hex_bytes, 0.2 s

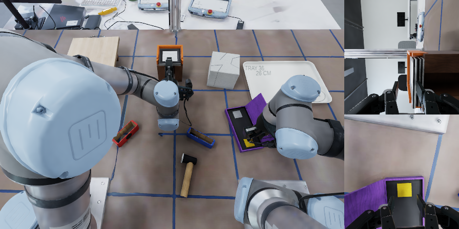R 313 656 267, 0 100 0, -98 0 -18, 44. L -18 580 591, 1 0 100, 0 100 0, 34. Camera 725, -1 87 49, 100 1 0

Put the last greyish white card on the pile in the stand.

8008008008008008007667FE7897D98008008003E5
